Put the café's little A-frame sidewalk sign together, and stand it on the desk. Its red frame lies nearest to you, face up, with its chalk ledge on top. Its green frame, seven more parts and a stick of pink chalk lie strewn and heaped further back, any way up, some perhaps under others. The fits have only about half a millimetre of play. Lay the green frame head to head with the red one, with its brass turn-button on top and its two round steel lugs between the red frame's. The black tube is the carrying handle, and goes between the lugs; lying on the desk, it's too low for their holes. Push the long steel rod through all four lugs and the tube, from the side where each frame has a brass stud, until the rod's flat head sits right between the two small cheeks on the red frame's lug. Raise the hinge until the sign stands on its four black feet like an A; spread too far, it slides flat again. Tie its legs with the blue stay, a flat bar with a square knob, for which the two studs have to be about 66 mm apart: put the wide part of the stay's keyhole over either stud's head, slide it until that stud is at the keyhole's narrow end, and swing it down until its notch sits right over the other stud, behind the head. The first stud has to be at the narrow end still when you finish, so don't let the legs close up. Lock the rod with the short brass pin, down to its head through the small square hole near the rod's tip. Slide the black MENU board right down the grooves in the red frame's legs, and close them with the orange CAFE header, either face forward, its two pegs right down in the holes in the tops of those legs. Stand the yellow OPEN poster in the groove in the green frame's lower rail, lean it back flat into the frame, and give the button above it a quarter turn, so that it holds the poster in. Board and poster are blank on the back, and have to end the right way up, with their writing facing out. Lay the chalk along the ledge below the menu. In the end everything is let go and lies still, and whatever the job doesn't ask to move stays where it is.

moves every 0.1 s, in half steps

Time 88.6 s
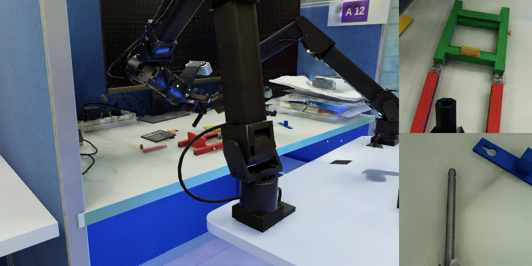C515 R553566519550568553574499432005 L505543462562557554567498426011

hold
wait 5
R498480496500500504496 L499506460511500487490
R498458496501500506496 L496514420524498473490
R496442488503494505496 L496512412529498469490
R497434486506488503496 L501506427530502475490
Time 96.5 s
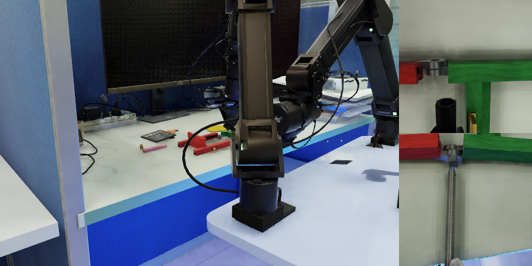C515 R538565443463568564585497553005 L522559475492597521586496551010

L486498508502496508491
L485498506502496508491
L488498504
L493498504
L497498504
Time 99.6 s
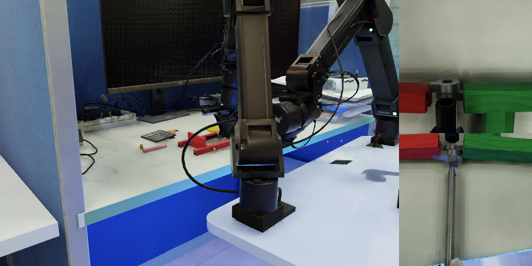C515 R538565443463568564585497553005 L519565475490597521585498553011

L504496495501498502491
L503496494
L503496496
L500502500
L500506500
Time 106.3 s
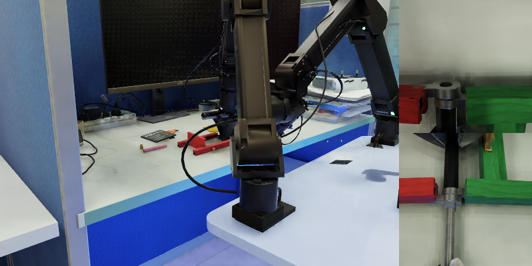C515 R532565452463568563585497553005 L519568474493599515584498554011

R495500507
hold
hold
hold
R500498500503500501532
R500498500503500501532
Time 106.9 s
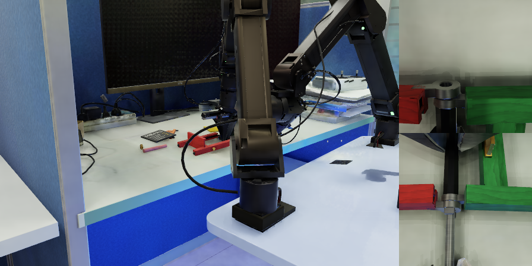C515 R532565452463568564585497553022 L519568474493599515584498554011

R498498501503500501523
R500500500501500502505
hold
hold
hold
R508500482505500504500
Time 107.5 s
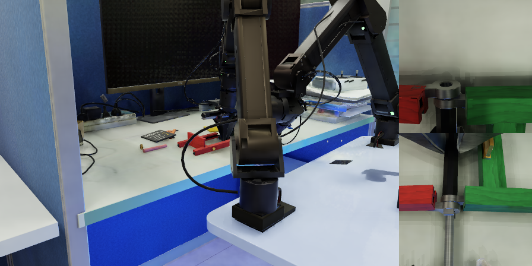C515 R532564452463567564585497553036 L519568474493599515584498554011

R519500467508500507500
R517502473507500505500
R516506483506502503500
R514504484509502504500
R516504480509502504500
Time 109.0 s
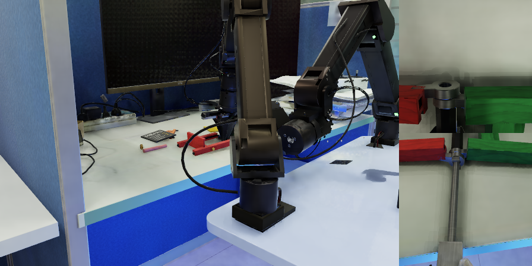C515 R539565441456555571585499553015 L519568474493599515584498553011

R501502502500502500486
R501502502500502500486
R501502502502500499486
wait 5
R498500505
R494498510
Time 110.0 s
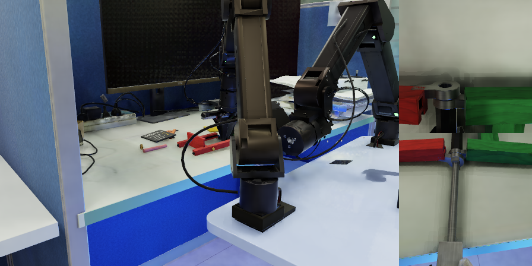C515 R539565441456554572585498553015 L519568474493599515584498554011

R494498510
R490498512
R490496515 L503502496
R490496512 L503502496
R490496512 L504502495
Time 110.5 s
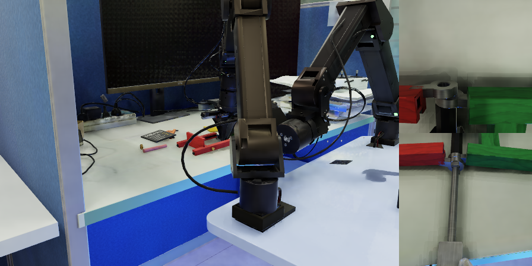C515 R538565443456554572584497553015 L518568475492598516584498554011

R490498515 L504502495
R491498516 L504502495
R489498517 L504502495
R487498518 L503502496
R487498518 L504502498
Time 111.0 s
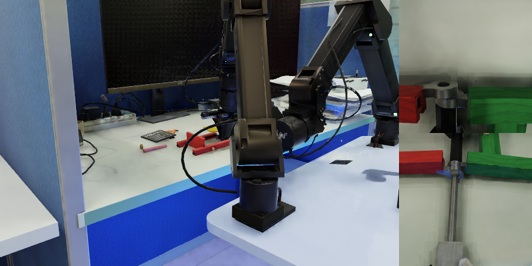C515 R536565445456554572584497554015 L518568475492598516584498554011

R487498518 L504502498
R486498521 L503502496
R485498519 L503502496
R485498519 L504502498
R486498521 L504500498
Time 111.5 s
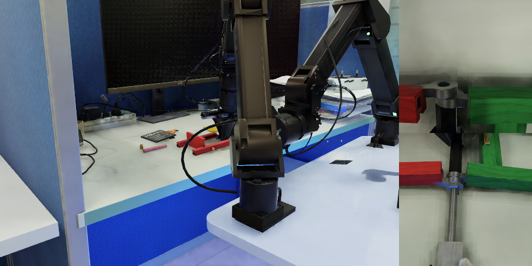C515 R535565448456554572584496554015 L518568475492598516584498554011

R485498519 L504500498
R485498519 L504500498
R487498518
R487500518
R487500518
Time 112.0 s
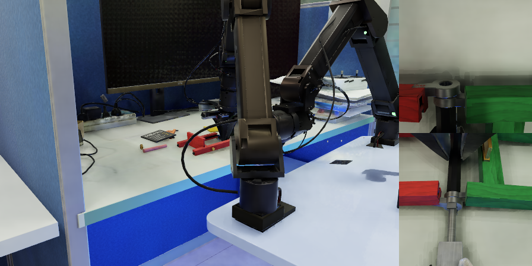C515 R533565451457554572585497553015 L519568474493599515584498554011

R488500516
R489500513
R489500513
R489500513
R490502512
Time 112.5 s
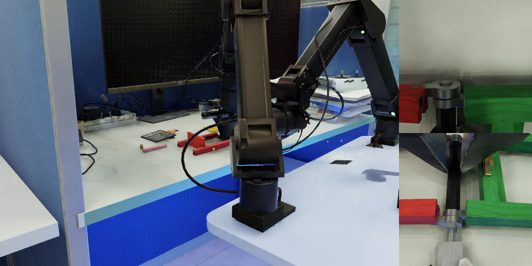C515 R531564454457553573585497553015 L519568474493599515584498554011

R490502512
R489502513
R489502513494500501490
R490502510493500499490
R490504510
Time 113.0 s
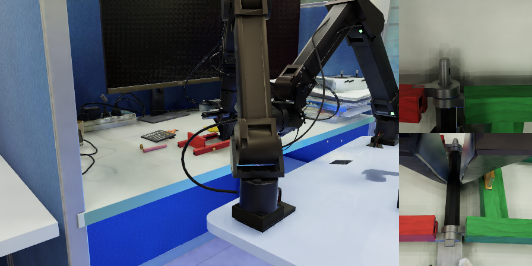C515 R529564457457554572585496553015 L519568474493599515584498554011

R488504511
R490504507494502501490
R500500500500500500490
hold
hold
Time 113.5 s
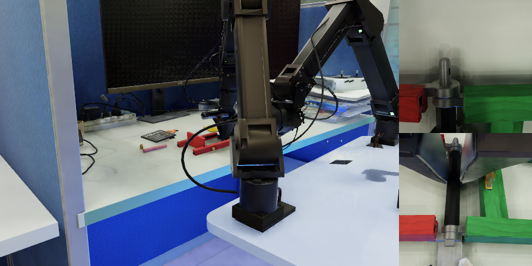C515 R529564457457554572584495554015 L519568475493599516584498554011

hold
hold
hold
hold
R497498499
hold
hold
hold
hold
R500498500
R501498497
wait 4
L500500500500500500514
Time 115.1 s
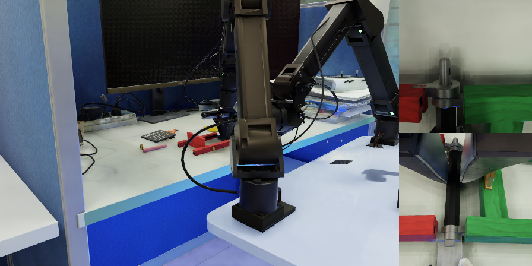C515 R529564457457554572584496554015 L519568474493599515584498554012

L500500500500500500514
L498500501503500501511
L487498514507498505500
L487496514507498505500
L490496510505498504500
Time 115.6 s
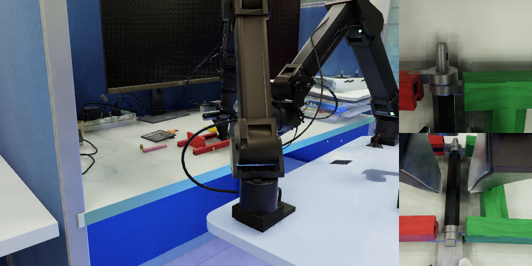C515 R529564457457554572585496553015 L520568474494599514585497553023

L492496506
R500500500500500500514 L496474502
R500500500500500500512 L497454499
R504476491498500501509 L500444504502502504500
R508456482 L500450509502504504500
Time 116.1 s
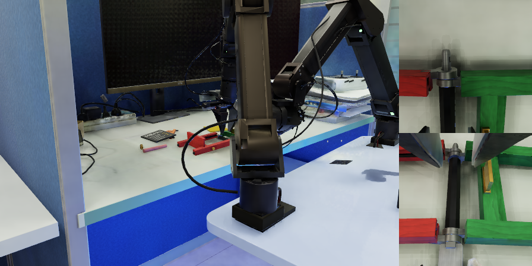C515 R529562456457553573585496553026 L519560476493598517585497553023

R513446491484502509506 L493476551512512510533
R516450505475504516505 L487496593523520513533
R521456523452506533515 L482510623532524517540
R523460531432506548513 L480510631533526519530
R518454529420506559520 L481504617529522516520
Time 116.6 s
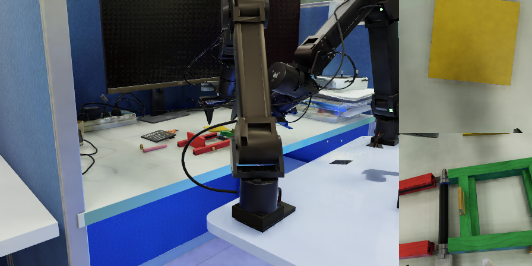C515 R536549462446561558584532545046 L517559500487591538592497539080

R511452526418504562514 L485504599525520514508
R512452523418502562520 L493502554515512508500
R512448523418502562514 L496502522507506505500
R513444520419502564520 L497500506
R513442520420500563514
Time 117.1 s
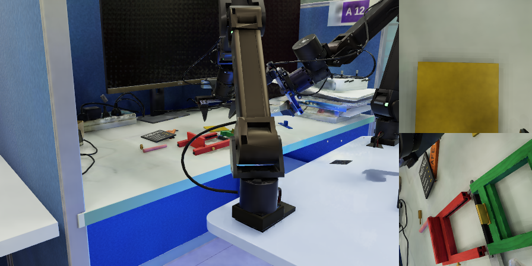C515 R542537473420553527556583501078 L515559509486587547595498532085

R514440522421500565511
R515436524421500565505
R514438518429498558500
R511442512440496553500
R504460500463494533500
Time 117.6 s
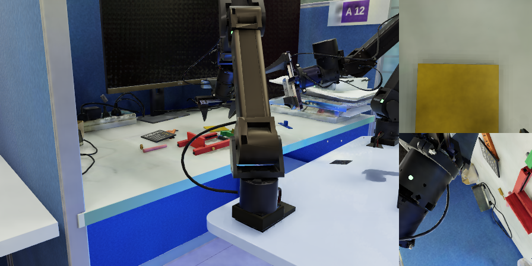C515 R547528482404525513517587453085 L515559509486587547595498532085

R499476489484492517500
R498486488495492507500
R498492488497492504500
R498494488499492503500
R498494488499492503500
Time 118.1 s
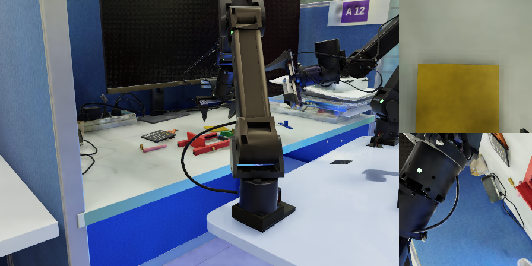C515 R547526481403522510514585450085 L515559510486587547595498532085

R498494492499494503500
R498494496
R499496498
hold
hold
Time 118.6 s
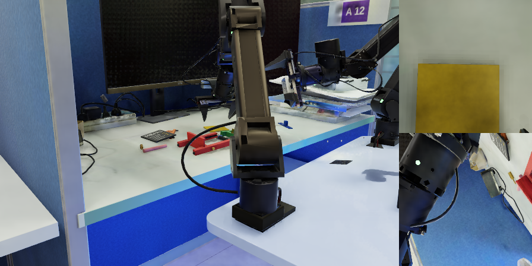C515 R547525480403521508514585450085 L515559510486587547595498532085

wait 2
L502504504
L501510506499502498500
L502510508
L503508510
L504506512503502496500
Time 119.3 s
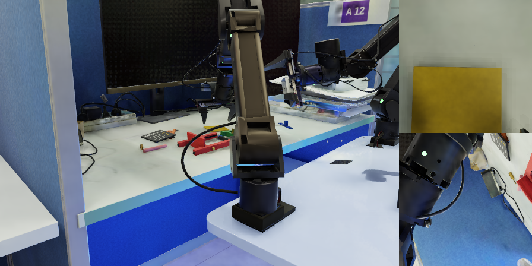C515 R547525480402521508514585450085 L514562511486587547595498532085

L505506509
L503506510
L503508510502504499500
L503508510
L504508507
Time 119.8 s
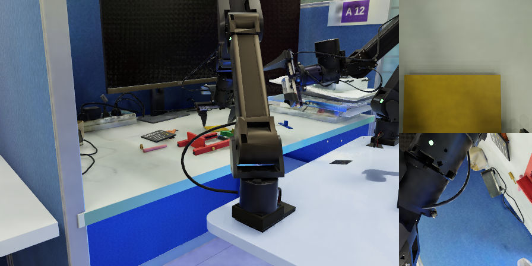C515 R547525480403521508514585450085 L514564512487587547595498530085

L504510507
L504508507
L502510504
L502510504
L502510504
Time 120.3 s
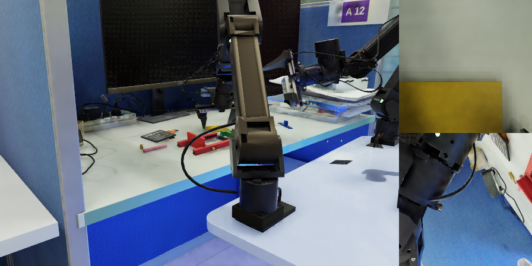C515 R547525480403521508514585450085 L514567513487587548595498530085

L503514501
L504514500
L504514500
L504518498
L504518495
